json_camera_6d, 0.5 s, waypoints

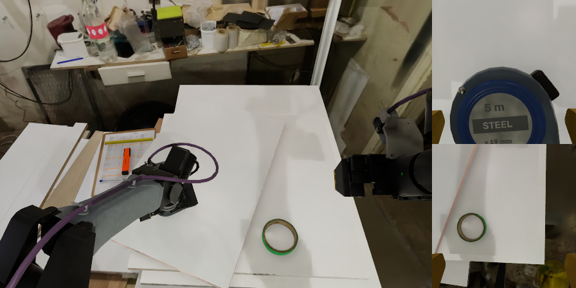R 276 65 480, -1 22 98, 100 3 0, 93. L -133 159 736, -17 31 94, 93 -25 26, 93. Camera 712, -1 -65 -76
{"right": {"position": [0.276, 0.065, 0.480], "rotation": [0.025, -0.976, 0.216, 1.000, 0.025, 0.001], "gripper": 0.093}, "left": {"position": [-0.133, 0.159, 0.736], "rotation": [-0.313, -0.918, 0.244, 0.934, -0.250, 0.255], "gripper": 0.093}}

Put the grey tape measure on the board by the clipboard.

{"right": {"position": [0.276, 0.065, 0.480], "rotation": [0.024, -0.976, 0.216, 1.000, 0.025, 0.001], "gripper": 0.093}, "left": {"position": [-0.133, 0.160, 0.745], "rotation": [-0.298, -0.920, 0.256, 0.945, -0.246, 0.216], "gripper": 0.093}}
